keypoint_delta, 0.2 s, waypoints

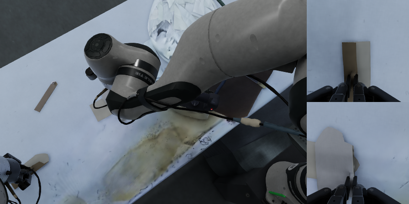R -100 775 288, 7 100 3, 74 -7 67, 9. L -434 797 21, -4 100 4, -66 -5 75, 9. Camera 813, 0 95 33, 100 0 0

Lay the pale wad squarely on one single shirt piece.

R478446479503500506490502494 L507487494508501490496500503
